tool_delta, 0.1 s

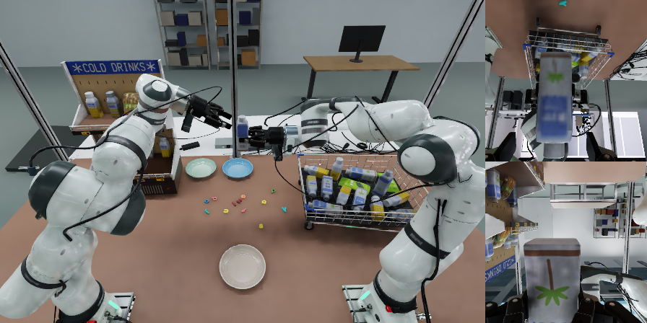R -7 516 837, -100 0 -3, 3 -1 -100, 49. L -49 447 835, 88 47 2, -3 0 100, 80. Camera 996, 0 61 79, 100 0 0

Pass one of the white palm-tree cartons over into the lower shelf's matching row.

R497500501500500499460 L500500500500500500501
